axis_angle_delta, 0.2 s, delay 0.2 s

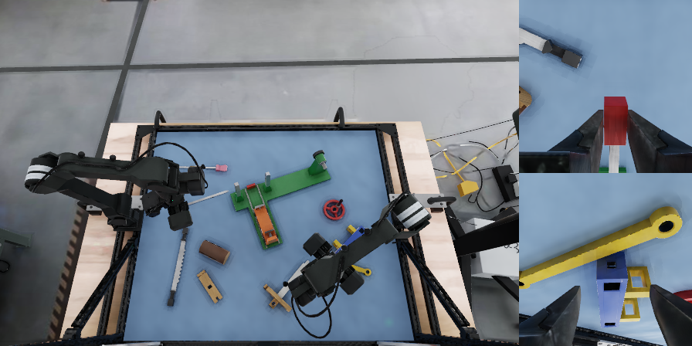R -137 -216 57, 34 -36 -87, 74 67 1, 48. L 14 264 115, 0 -1 -100, 94 33 0, 15. Camera -301 10 1031, 42 1 -91, 0 -100 -1

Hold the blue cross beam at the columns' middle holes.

right position: 0.8 -0.9 -2.0; rotation: -0.69 0.01 0.72 0.7; gripper: 3.9
left gripper: 0.0
